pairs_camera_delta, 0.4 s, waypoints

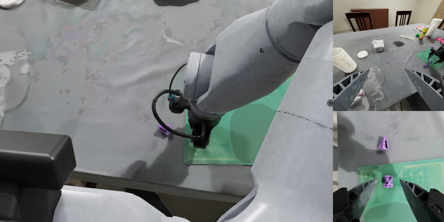R 77 34 879, 0 33 94, 17 -93 32, 51. L -437 -56 713, 50 -46 73, 85 41 -32, 83. Camera 858, -17 -35 -92

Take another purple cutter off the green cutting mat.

R: position x=+1 y=+1 z=+4 rotation rx=+0.0 ry=+0.1 rz=-0.1 grip=-51
